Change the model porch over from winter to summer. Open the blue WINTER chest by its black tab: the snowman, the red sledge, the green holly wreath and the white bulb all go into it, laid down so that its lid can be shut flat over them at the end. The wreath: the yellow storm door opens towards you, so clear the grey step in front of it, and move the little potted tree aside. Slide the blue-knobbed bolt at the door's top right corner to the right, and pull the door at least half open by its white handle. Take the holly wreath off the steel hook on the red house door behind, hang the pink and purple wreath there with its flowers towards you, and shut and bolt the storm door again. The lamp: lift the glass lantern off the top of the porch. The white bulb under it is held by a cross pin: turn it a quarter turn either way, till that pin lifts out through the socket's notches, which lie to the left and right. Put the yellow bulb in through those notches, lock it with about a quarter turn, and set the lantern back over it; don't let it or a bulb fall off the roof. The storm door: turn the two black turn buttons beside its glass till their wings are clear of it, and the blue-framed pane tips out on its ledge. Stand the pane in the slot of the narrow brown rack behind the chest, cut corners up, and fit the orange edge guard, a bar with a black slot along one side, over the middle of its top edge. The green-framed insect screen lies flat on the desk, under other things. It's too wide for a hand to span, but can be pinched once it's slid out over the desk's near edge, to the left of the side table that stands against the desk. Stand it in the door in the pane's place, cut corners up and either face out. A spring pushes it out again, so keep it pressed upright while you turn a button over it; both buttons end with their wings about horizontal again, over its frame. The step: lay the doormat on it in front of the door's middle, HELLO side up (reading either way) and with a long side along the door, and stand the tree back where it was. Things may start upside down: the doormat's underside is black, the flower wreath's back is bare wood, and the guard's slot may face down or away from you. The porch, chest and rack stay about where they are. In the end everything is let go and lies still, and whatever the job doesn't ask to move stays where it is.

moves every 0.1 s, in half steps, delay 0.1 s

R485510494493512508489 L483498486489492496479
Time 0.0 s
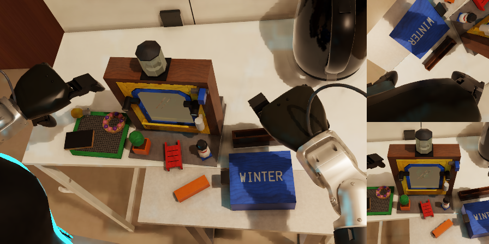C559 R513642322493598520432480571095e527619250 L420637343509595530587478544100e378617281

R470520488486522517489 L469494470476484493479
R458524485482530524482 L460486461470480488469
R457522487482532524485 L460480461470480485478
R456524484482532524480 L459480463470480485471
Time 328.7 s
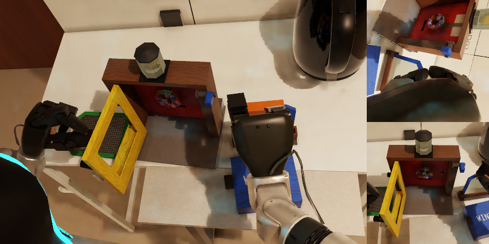C559 R495633329465554576477416549000e528614259 L427632326598520497519409537000e386621290

hold
hold
hold
hold
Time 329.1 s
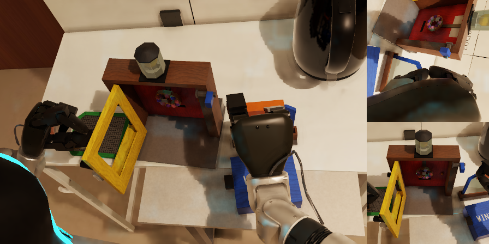C559 R495633329465554577477416548000e528614259 L427632326598520497519409537000e386621290

L514500496
L527500493
L538498490503494502500
L542498492509490505500
L548496493518480508500
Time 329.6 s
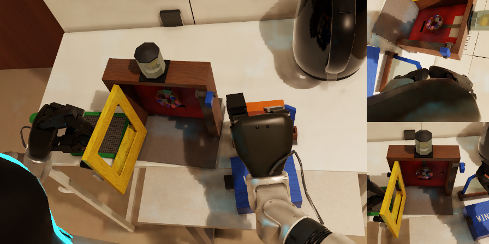C559 R495633329465554577477416548000e528614259 L433633325598521500519409537000e384621287

L551494495526472510500
L553492500533468514500
L555490504535468515500
L555488509535466515500
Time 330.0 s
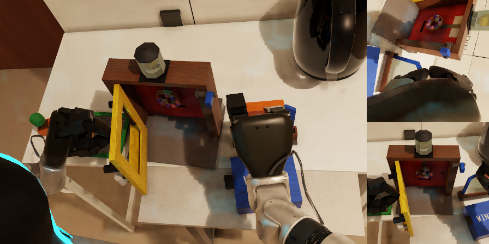C559 R495633329465554577477416548000e528614259 L442632324594526521520406526000e383623283

L554490510533466514500
L552488514535466515500
L552488514534468517500
L553490517534468517500e545544494
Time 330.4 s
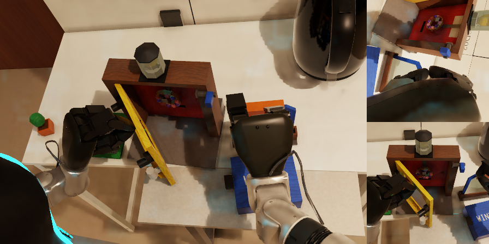C559 R495633329465554577477416548000e528614259 L451632327585528544523404515000e388629282

L555490517534468517500e554544499
L549490523537466516500
L540492530536466518500
L528496519525478512500
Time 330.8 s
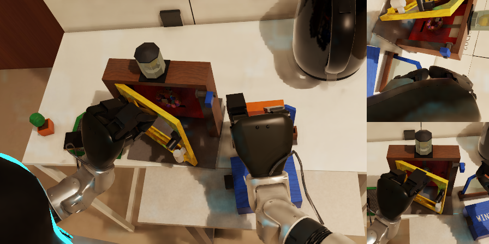C559 R495633329465554577477416548000e528614259 L460631331572525565530405503000e397635282

L522496517521482512500
L522494517522484510500
L521494519522484510500
L517494514518488508500
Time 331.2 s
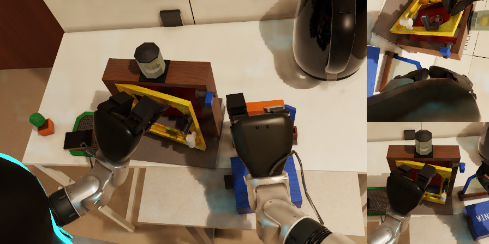C559 R495633329465554577477416548000e528614259 L463631336562522575535407498000e403637284

L515494511517490507500
L516492509516492505500
L513492505511494504500
L511492504511496504500
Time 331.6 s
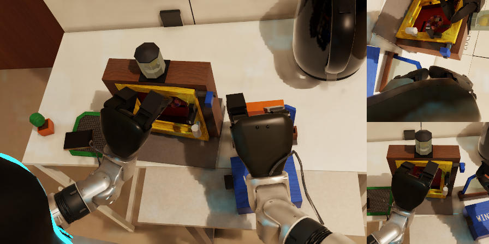C559 R495633329465554577477416548000e528614259 L464632339556519580539408495000e407638286

L514490504514496504500
L514490508514494504500
L512490503511496504500
L511492497508500502500
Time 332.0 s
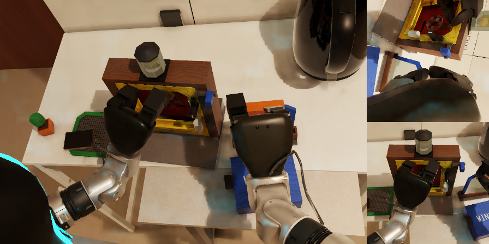C559 R495633329465554577477416548000e528614259 L465632341552517584541409493000e408638287

L510492494506502501500
L510492494
L510490494
L510490494
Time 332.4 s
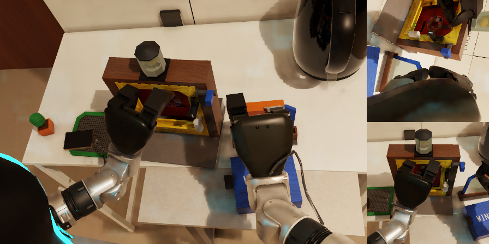C559 R495633329465554577477416548000e528614259 L465632341552516584541409492000e409638287

L510492494
L508492493
L506494497
L504494498
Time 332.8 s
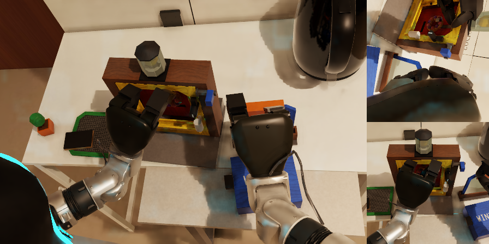C559 R495633329465554577477416548000e528614259 L466631340552516584542410491000e409638287

L503494499
L501494498
L501496498
L501496498
L501496498
L501496498
L501496498
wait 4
R493510517
R488518532
R492520530
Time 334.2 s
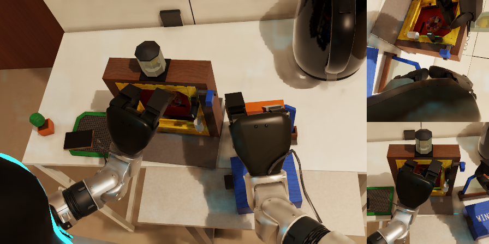C559 R493634331464552577478415547000e527615260 L466631340552516584542410491000e409638287

R493516517
R486508508
R477504508
R475502507
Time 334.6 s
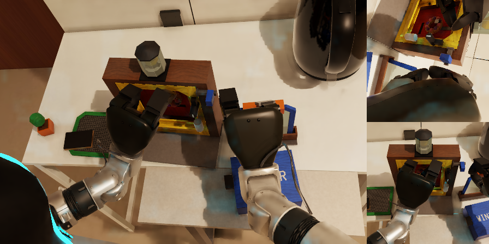C559 R491636334464553577477415548000e525618263 L466631340552516584542410491000e409638287

R476500505
R479500504
R482500503
R480500502
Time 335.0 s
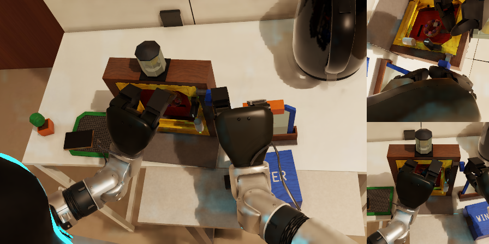C559 R488636335465553577477415548000e523620265 L466631340552516584542410491000e409638287

R480500502
R480502502
R485500503
R490500501
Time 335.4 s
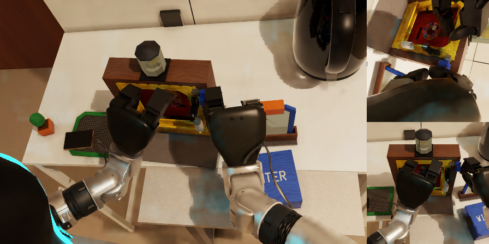C559 R486636335465553577477415548000e522621266 L466631340552516584542410491000e409638287

R493500500
R493500500
R493500500
R493500500
R496500500
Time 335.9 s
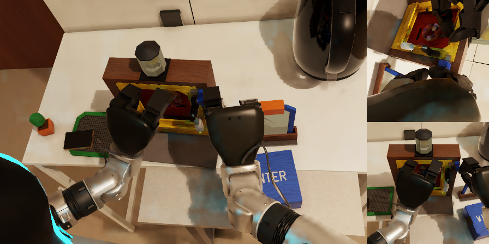C559 R486636335465554577477416548000e522621267 L466631340552516584542410491000e409638287

R496500500
hold
hold
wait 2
R524498491497498501514 L490498478497500501514
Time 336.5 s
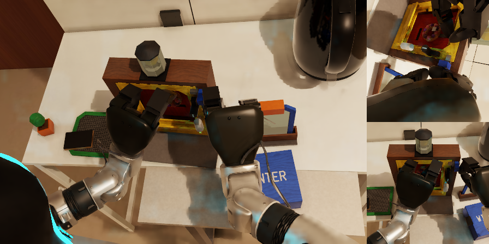C559 R486636335466554577477416548000e523620266 L466631340552516584542410491000e408638286

R548498481495498501506 L479498453496498500506
R556492467485500505507 L453494461485494498508
R550486462477502508508 L429504487471490502509
R541484457474500508506 L418498502467490502507
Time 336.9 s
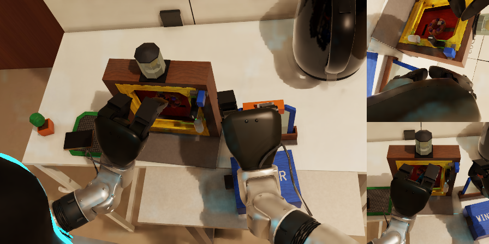C559 R494635330464560572476420555002e527614260 L460627334552516584539408492002e402638282

R543486458470498508511 L415504507461486500516
R545490459468496507511 L414510506456486500515
R538492466473496507510 L425514506461486500513
R542492467471494506514 L424520507458484501518
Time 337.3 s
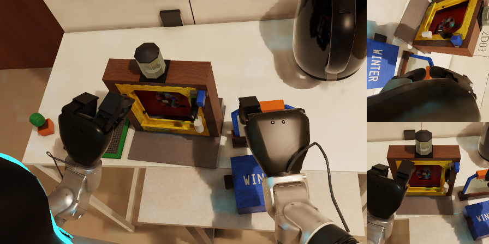C559 R501633322461571558476431568007e531602252 L446624334547530583538408512011e391634277

R551492463466492503513 L419528509452482503516
R543494474476496502511 L436530507463486504513
R544496475473496503514 L440532507461486503517
R555494472468494500512 L433542508456484505515
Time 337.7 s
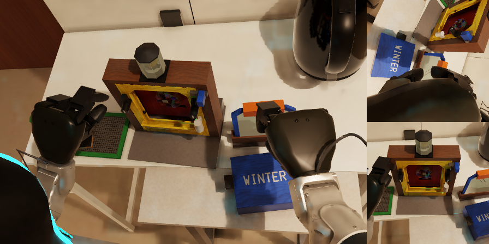C559 R506633317455579542472443577015e531592247 L436625335542544579535411530022e384630273

R572490467462492494515 L423550509448480507519
R568486470462490494513 L426550508446478506516
R566484473463490492512 L431554509448478507519
R568482474464490491509 L432558510448478507515
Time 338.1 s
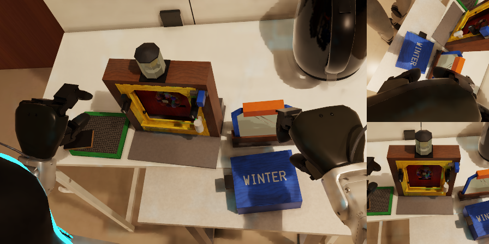C559 R516632310457589516462466586023e530587245 L426630337533564569532423555035e380626271

R562482476465492489507 L437562510446478506519
R560480477467492486506 L438562508446476506516
R550480481466492483506 L439566506445476508517
R548482481467494481506 L440568507447476509514
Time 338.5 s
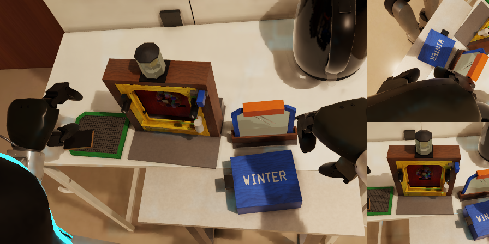C559 R524631305465593490450491586026e530587246 L418636339526580554525441576047e379624272

R534484489481500489505 L442570508448474507511e502498513
R524486498493506496505 L443572507446474506509
R515488502502508501505 L444576505447474504507
R512486507506508501505 L448578502447474504506
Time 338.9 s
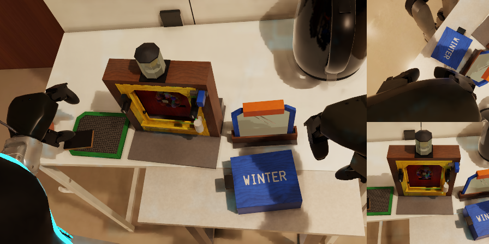C559 R527631303471593478447503585026e530588248 L412644342521592535516462591052e380624276

R510486506506508501505 L453580498448476502506
R512486507506508501505 L459574495452478503506
R509490505505506503505 L461566491460482502506
R508494502503504502505 L467550490470486504505
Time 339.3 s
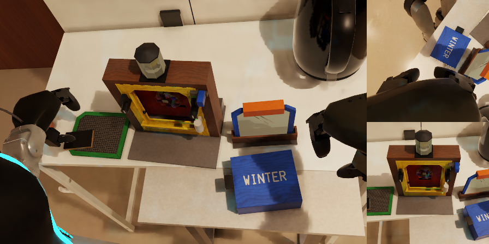C559 R528630304470594481449501586026e530588247 L409653344519597516507483598053e382624280

R502498501502502501505 L469544489475488504505
R500498500500500500505 L474538490476490502505
R500500500500500500505 L474538490478488501505
R500500500500500500505 L475536488478490501505
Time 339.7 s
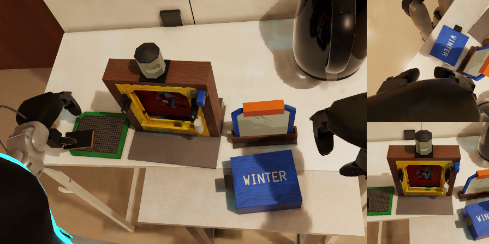C559 R528629304469594482450500587026e530588247 L408657345519598509503491600053e384624282

R500500500500500500505 L476534489478490501505
R500500500500500500505 L474534490480490502505
R500500500500500500505 L475532488480490502505
R500500500500500500505 L477526487485492503505
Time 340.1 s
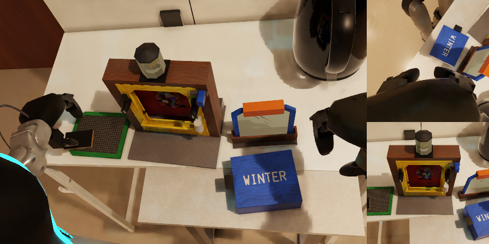C559 R528629304469594482450500587026e530588247 L407660345519598503500497600053e385625283

R500500500500500500505 L479520488487494502505
R500500500500500500505 L477518487489494503505
R500500500500500500505 L477516487489494503505
R500500500500500500505 L479516488489494503505
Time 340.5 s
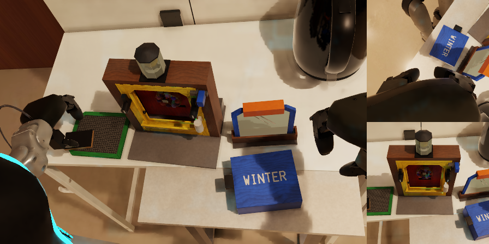C559 R528629304469594482450500587026e530588247 L407661345519598502500498600053e385625284

R500500500500500500505 L479514488489494503505
R500500500500500500505 L483512490492496502505
R500500500500500500505 L488508493495498501505
R500500500500500500505 L491504495497498501505
